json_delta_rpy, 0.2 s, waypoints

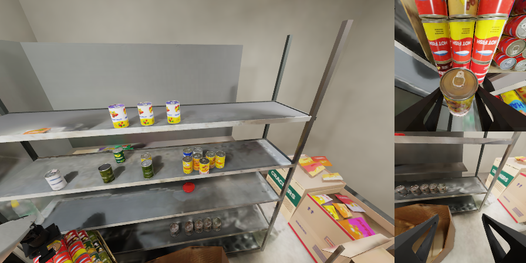R 438 -260 -422, 93 -1 -37, -1 -100 2, 89. L 472 752 -185, 16 12 -98, -80 60 -6, 57. Base. Camera 148 62 582, 89 1 -46, 1 -100 0

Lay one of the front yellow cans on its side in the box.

{"right": {"position": {"x": 0.2, "y": 0.0, "z": 0.2}, "rotation": {"roll": 0.0, "pitch": 0.1, "yaw": 0.0}}, "left": {"position": {"x": -6.5, "y": 19.9, "z": 5.6}, "rotation": {"roll": 2.7, "pitch": 1.5, "yaw": -0.4}, "grip": 0.19}}
